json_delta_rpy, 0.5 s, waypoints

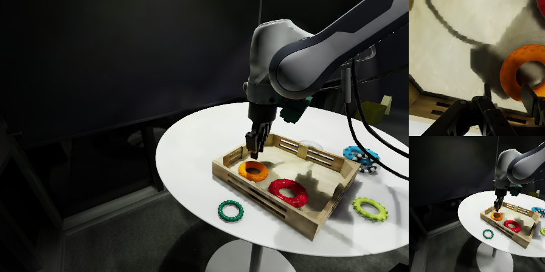R 649 172 58, 2 0 -100, -41 91 -1, 42. Camera 279 551 396, 77 -42 -48, -49 -87 -4

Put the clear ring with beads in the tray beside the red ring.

{"arm": {"position": {"x": -8.3, "y": -209.7, "z": 21.7}, "rotation": {"roll": 0.4, "pitch": 1.3, "yaw": 9.6}, "grip": 0.56}}
